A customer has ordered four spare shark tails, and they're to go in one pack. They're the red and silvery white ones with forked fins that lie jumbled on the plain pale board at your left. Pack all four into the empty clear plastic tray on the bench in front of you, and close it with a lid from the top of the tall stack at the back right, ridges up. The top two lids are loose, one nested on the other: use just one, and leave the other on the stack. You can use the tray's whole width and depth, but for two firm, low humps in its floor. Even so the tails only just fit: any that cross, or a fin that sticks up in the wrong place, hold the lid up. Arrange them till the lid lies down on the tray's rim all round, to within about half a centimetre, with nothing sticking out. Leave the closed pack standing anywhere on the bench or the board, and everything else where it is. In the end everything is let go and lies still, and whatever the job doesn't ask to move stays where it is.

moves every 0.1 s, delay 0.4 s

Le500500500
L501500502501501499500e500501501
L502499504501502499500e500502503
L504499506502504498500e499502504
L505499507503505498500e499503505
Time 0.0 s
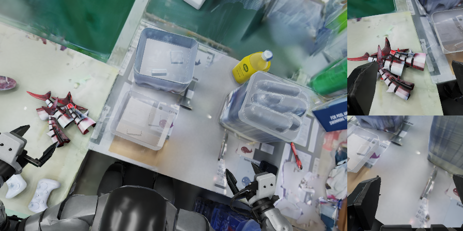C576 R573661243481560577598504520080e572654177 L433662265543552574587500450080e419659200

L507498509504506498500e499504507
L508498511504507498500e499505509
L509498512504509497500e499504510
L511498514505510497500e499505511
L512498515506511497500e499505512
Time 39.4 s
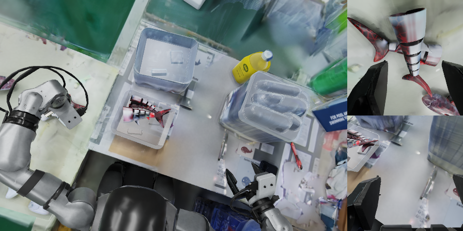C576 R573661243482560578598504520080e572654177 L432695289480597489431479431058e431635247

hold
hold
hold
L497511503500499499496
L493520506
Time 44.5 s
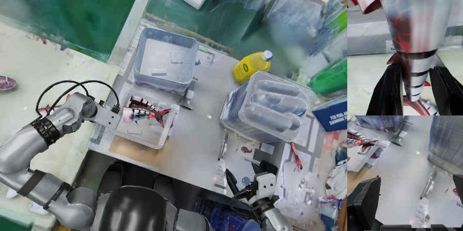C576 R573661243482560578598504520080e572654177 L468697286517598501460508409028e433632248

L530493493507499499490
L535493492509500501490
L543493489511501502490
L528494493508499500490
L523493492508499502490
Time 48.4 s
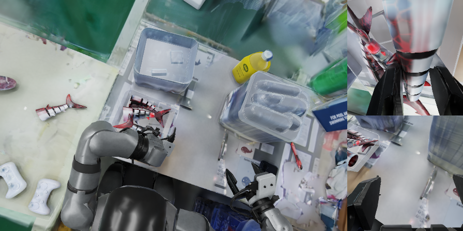C576 R573661243482560578598504520080e572654177 L505700274498595530455526414028e478628259

L498507500
L499507500
L498508500
L498507500
L498504500499500501514
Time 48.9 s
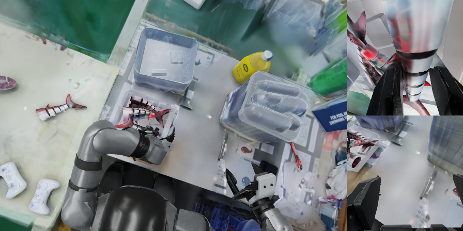C576 R573661243482560578598504520080e572654177 L505704275498595531455527415028e479631260

L498502500499500501511
L498502500499500501508
L499501501
L499501501
hold
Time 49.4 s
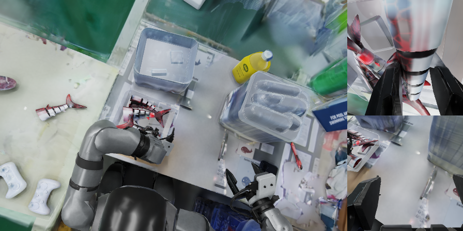C576 R573661243482560578598504520080e572654177 L505705274498595530455526414038e480632260

hold
hold
hold
hold
L500489497
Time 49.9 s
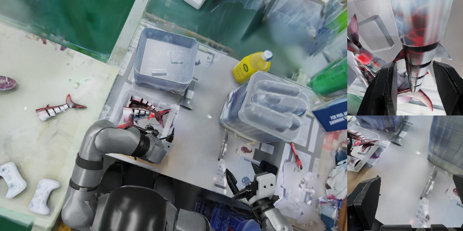C576 R573661243482560578598504520080e572654177 L504705275498595530455526414038e479631260

L501478493
L496467491498499497500
L489465489495498494500
L477473489491496491504
L469483486488495489500
L476491488490497492500
L476493491491497494505
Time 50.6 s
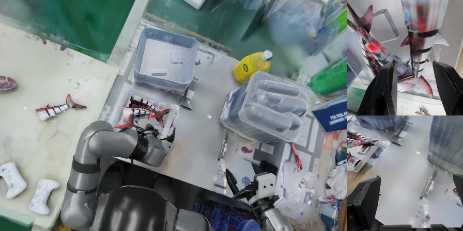C576 R573661243482560578598504520080e572654177 L503695274500595530458527413038e474626258

L471493494490496496505
L468492498491494495500
L466495499491495499506
L464497501491494501505
L461497504491493503500
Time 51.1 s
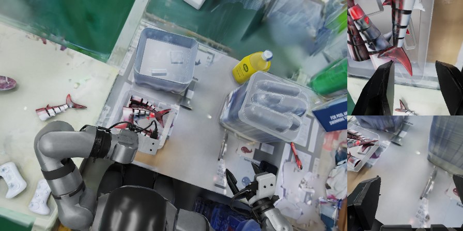C576 R573661243482560578598504520080e572654177 L489690270510599514472516405046e453623255

L475498503494496503500
L474499506495496504506
L469500509494494505506
L461500513494491506500
L473500510496494506500
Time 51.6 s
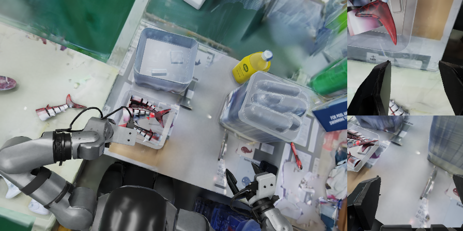C576 R573661243482560578598504520080e572654177 L473689270510600501484503401051e437626248

L473501511497495507505
L469502513497494508505
L462502517497492509500
L473501512499494506500
L473502513499494507506
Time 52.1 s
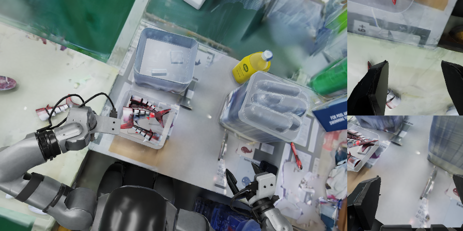C576 R573661243482560578598504520080e572654177 L459689273502600493494493400059e432628244

L470503514499493509506
L465504518499492512500
L464505518499491514500
L463506518499489515500
L472504514500492511500
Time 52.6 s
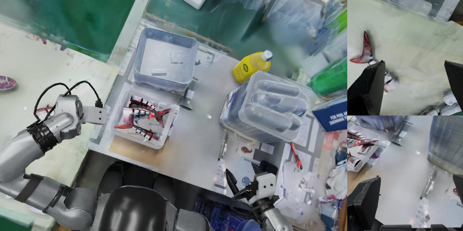C576 R573661243482560578598504520080e572654177 L445691279492599489507489401066e432629245

L474504513500491512500
L475504512500491514500e508512514
L480503510500493512500e507511512
L483500511502493510500
L486500510501494510500
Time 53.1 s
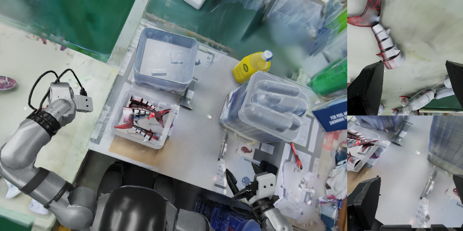C576 R573661243482560578598504520080e572654177 L430694284474595483522489403066e436631250

L485502507500493511500
L488500505501494508500
L489500504501495507500
L491500504500496507500
L490500503500495507500
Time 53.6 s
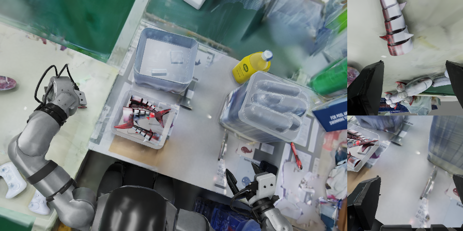C576 R573661243482560578598504520080e572654177 L422696287460589477534491406066e440635255

L491500503500495506500
L491500502500495506500
L491500503500496507500
L493499502501497505500
L495498502501498503500
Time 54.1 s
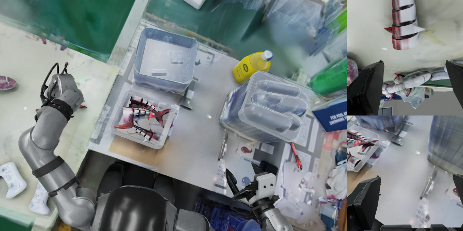C576 R573661243482560578598504520080e572654177 L418697288453584473540493409066e443638258

L496497501
L497497501
L498498501
L497498501
L498498501
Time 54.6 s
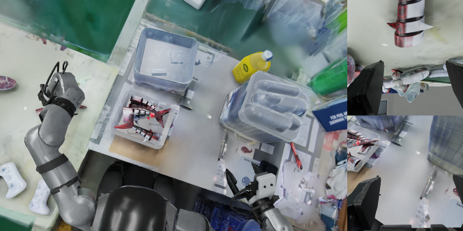C576 R573661243482560578598504520080e572654177 L416697288450582471544495410066e445640260

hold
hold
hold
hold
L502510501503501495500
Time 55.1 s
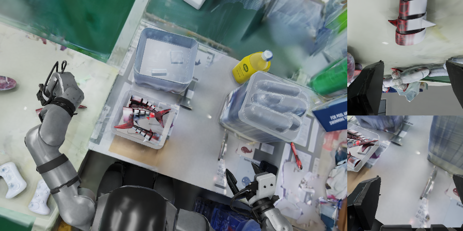C576 R573661243482560578598504520080e572654177 L416697288449581471544496410066e444641260

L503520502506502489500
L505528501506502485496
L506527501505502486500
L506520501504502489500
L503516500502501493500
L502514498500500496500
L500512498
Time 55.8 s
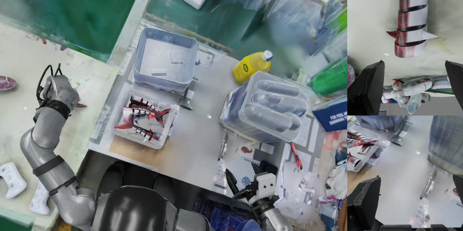C576 R573661243482560578598504520080e572654177 L415704289459588478542497409063e441642258

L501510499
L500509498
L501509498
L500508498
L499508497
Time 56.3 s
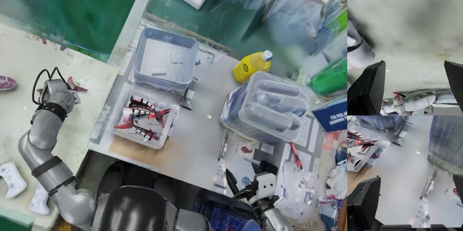C576 R573661243482560578598504520080e572654177 L414709288462590480541497409063e439645257

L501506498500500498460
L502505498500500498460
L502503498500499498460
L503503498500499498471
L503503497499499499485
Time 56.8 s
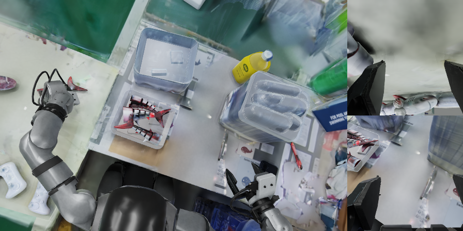C576 R573661243482560578598504520080e572654177 L414712288462590480541497409048e439646257

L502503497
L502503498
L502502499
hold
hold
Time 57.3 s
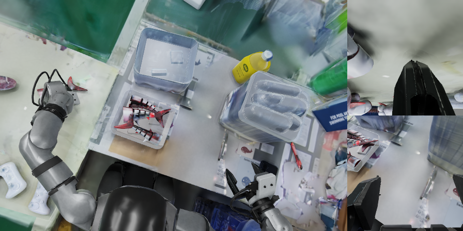C576 R573661243482560578598504520080e572654177 L414712288463591480541497409000e439646257

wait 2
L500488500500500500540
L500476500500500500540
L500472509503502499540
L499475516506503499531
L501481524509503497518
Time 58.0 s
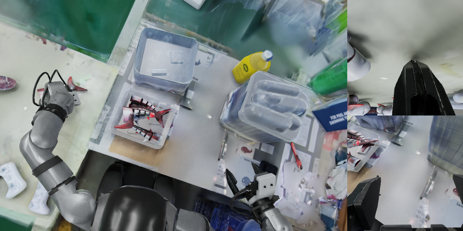C576 R573661243482560578598504520080e572654177 L414712288464591480542496409011e439645257

L501484527510503497506
L502487526509503497500
L502490518506503498500
L501492515505502498500
L501493514505502498500
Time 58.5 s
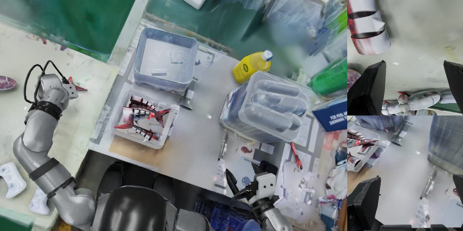C576 R573661243482560578598504520080e572654177 L415702295467594489540503408062e438641256

L501493514505502498500
L501494511504501498500
L502495510504501499500
L502496508503501499500
L502497508503501499500
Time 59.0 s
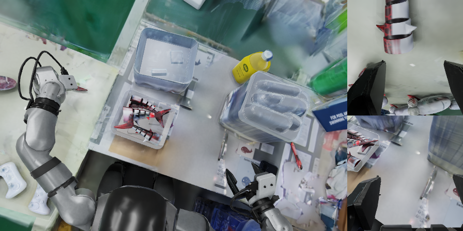C576 R573661243482560578598504520080e572654177 L416699301470595497538509408062e440641257

L501496508503501499500
L501497507503501499500
L501498505
L501499503
L501499502
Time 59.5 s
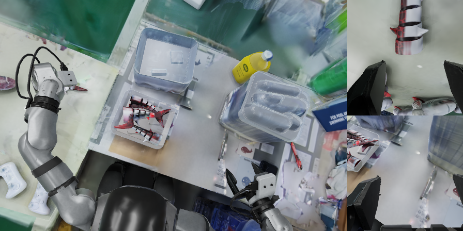C576 R573661243482560578598504520080e572654177 L416697305472596501537512408062e440641258

hold
hold
hold
hold
hold
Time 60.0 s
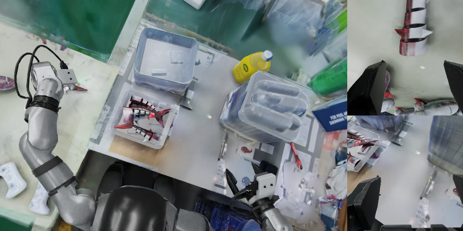C576 R573661243482560578598504520080e572654177 L416697306472596503536513408062e441642258

L499511501500501499500
L499521501501501498500
L499519501
L499516502
L498515502501501499500
L497515501
L498509501
L498507501
L497507501
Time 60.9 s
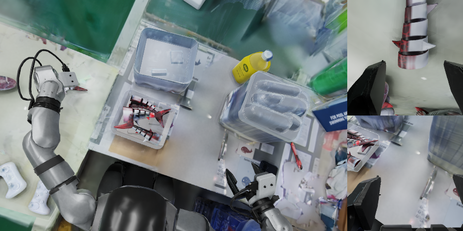C576 R573661243482560578598504520080e572654177 L416705306474596504535513407062e441646259

L496508500
L496507500
L496506500
L496505500
L496505500
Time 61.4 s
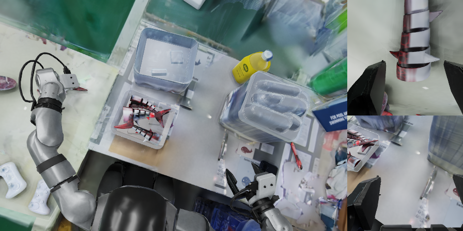C576 R573661243482560578598504520080e572654177 L415709307475597505535513407062e442650259

L497503499500500500460
L498501499500500500460
L498501498499500500460
L498501498499499501467
L498500498499499501467
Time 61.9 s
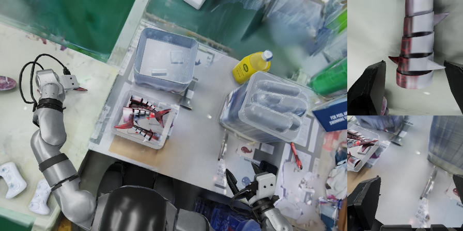C576 R573661243482560578598504520080e572654177 L414711307475597505535514407048e443652260

L498500498499499501467
L498501498
L498500499
hold
hold
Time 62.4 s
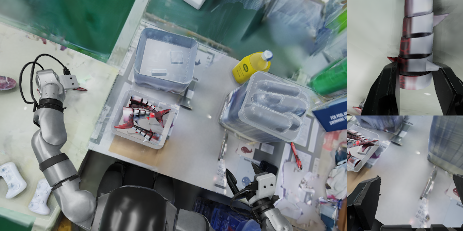C576 R573661243482560578598504520080e572654177 L414711307475597505535514407033e443652260

hold
hold
L500489500
L501478500
L509475502503507502490
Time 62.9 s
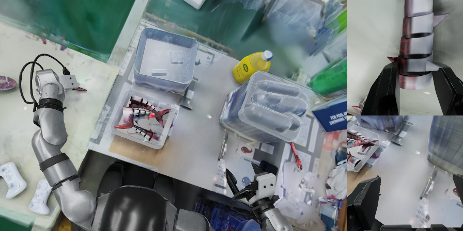C576 R573661243482560578598504520080e572654177 L414711307474597504535514407033e442651259

L514480503504514505490
L521487503504520507490
L524490504504523507490
L524489504506523507490
L525489504506523507490
L527489505506524506490
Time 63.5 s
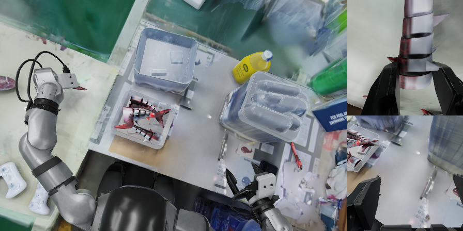C576 R573661243482560578598504520080e572654177 L418703308472595510524517404033e438643257

L527489506505524506490
L527488505505524505490
L528488505505524505490
L529488505505524505490
L530489505505525505490
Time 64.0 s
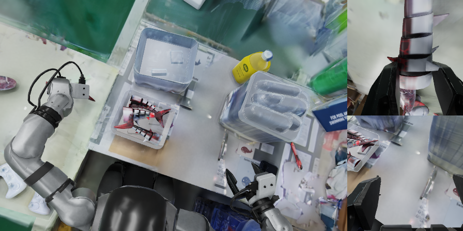C576 R573661243482560578598504520080e572654177 L427699308469592526490524403033e435637252

L530489504505525504490
L530489503505525504490
L531489503505525504490
L531490503504526504490
L530490503504526503490e494502495
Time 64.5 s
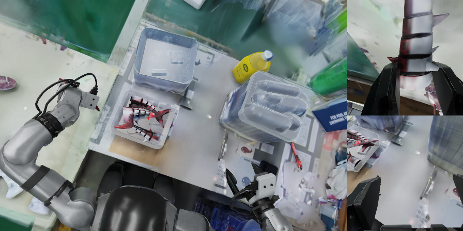C576 R573661243482560578598504520080e572654177 L438695309473588539458526413033e433634249

L531490502504526503490e494503495
L533488503504526503490
L535488503504526503490
L533489502504526502490
L533489501504526502490
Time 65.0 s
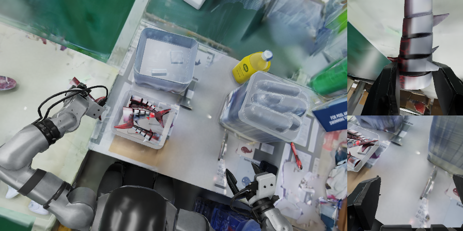C576 R573661243482560578598504520080e572654177 L447693308483586549430525433033e432633247

L532490500503526503490
L531492499503525503490
L531492499503526503490
L530492499503525502490
L530492499502525503490
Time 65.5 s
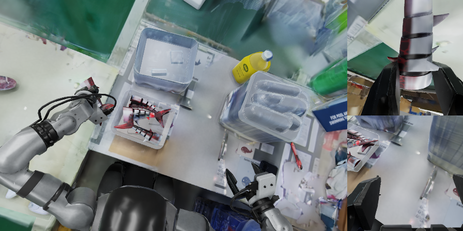C576 R573661243482560578598504520080e572654177 L459691308498584554410522462033e431633246

L530492499502525503490
L530492498502525502490
L529492498502525502490
L529492498501525502490
L529491498502525502490
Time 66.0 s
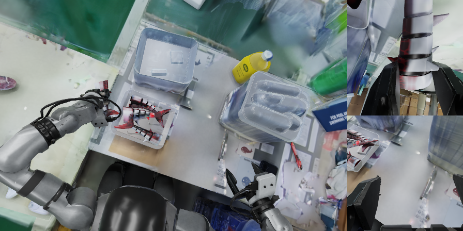C576 R573661243482560578598504520080e572654177 L470691306512584552402517495033e433631247

L529491498502525502490e509499508
L529492498501525502490e510500509
L529492498501525502490
L528491497501524501490
L526493496501524501490
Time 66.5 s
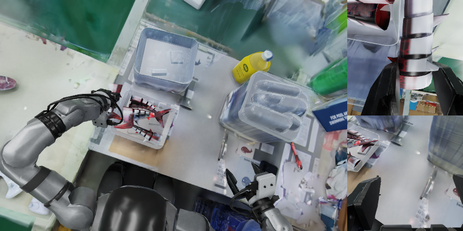C576 R573661243482560578598504520080e572654177 L480691303525586544405513529033e437630251

L526494496500524502490
L525494496500524502490
L524494496500523502490
L523494496500523501490
L522494496500523502490
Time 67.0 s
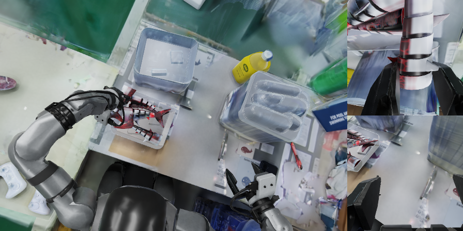C576 R573661243482560578598504520080e572654177 L490690301535588532421510560033e443629255

L515494498500516501490
L514494498500514501490
L514495497500514500490
L515496497501514500490
L510496499501510500490
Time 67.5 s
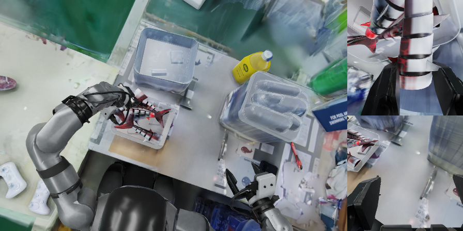C576 R573661243482560578598504520080e572654177 L498690298539591517443508582033e451629258

L510496498501509500490
L510496498500509500490
L510496497500510500490
L510496498500510500490
L510496498501510500490
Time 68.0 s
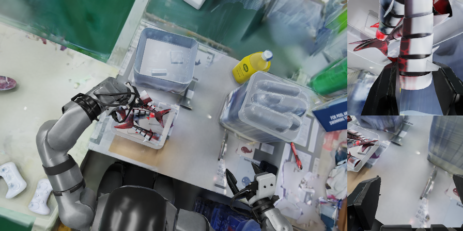C576 R573661243482560578598504520080e572654177 L501690297539591510457509590033e456629260

L508496499501507500490
L505496500501503499490
L504496500
L504496500
L504496500
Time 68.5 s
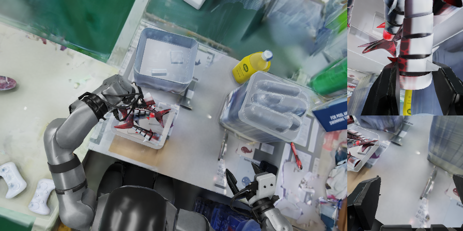C576 R573661243482560578598504520080e572654177 L504690295539592504468509594033e459629261

L504496500
L503496500
L503497500
L502498500
hold
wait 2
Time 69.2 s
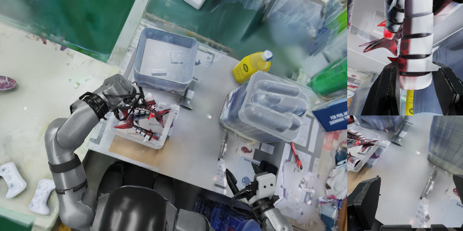C576 R573661243482560578598504520080e572654177 L504690295540592504469509595033e459629261

hold
L506500497499509502490
L511500494499516503490
L512500495499520504490
L509503495498520505490
L508503495498521505490
L507502495499520505490
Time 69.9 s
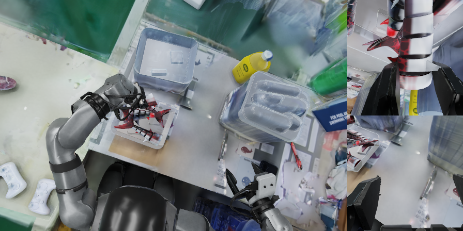C576 R573661243482560578598504520080e572654177 L508689293539592499479510597033e462630261

L502502498500512504490
L502502498499511504490
L502503498499511504490
L503503498499512504490
L499502501500507502490
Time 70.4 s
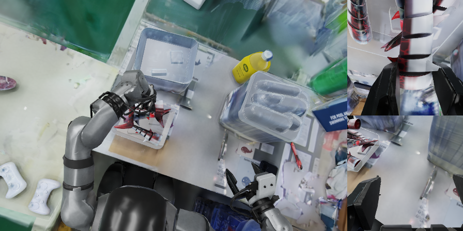C576 R573661243482560578598504520080e572654177 L513689290532594486509512599033e471633262

L499502500500506502490
L499502499499507503490
L500503498499508504490
L501502499500509503490
L499502500500506503490
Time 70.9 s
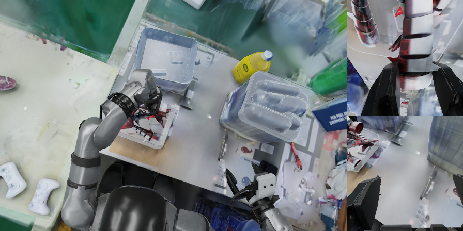C576 R573661243482560578598504520080e572654177 L515689287527594479525514596033e476636262

L497502502500502502490
L496502503
L496502503
L496502503
L496502502
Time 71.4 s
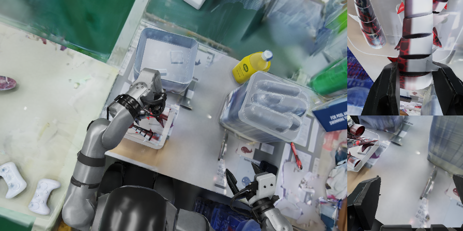C576 R573661243482560578598504520080e572654177 L516690286521594475536516592033e479638262

L497502501
L498502501
hold
hold
hold
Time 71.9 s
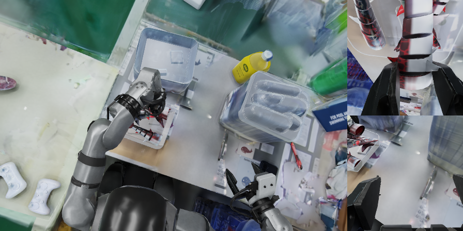C576 R573661243482560578598504520080e572654177 L515690286521595475535516592033e479639262

hold
L500508500502500500490
L501514500504500500490
L501518498504501501490
L501511499
L500509500
